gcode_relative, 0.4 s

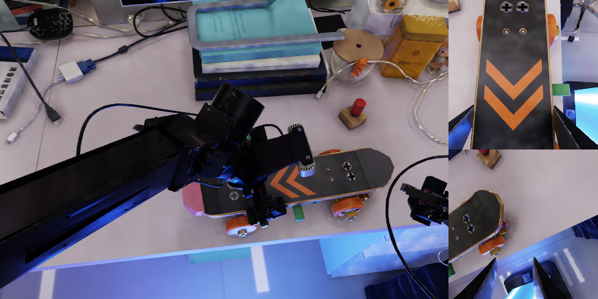R 223 -295 123, 50 1 -87, -42 -87 -25, 36. L 303 -94 74, 4 -62 -78, -100 -5 -1, 80. Camera 77 17 605, 49 -5 -87, -11 -99 0

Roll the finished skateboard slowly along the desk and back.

T1 G91 G1 X0.0 Y0.0 Z0.0 A0.0 B0.0 C0.0 S36.5
T2 G91 G1 X-1.5 Y23.1 Z0.0 A0.0 B0.0 C0.0 S39.1
